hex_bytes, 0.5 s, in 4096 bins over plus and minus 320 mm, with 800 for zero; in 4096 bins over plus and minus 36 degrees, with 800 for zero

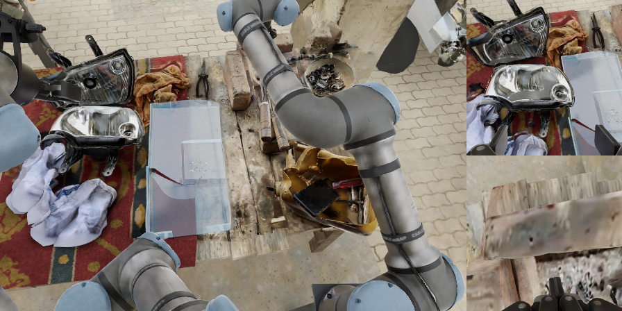R 105 797 916, 0 100 8, 100 0 2, 2. L -349 494 413, -1 87 49, 100 1 -1, 88. Camera 923, 2 87 50, 100 -2 0

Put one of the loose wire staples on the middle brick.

8017FE87B7FE7E3800FEF800800800800800800000
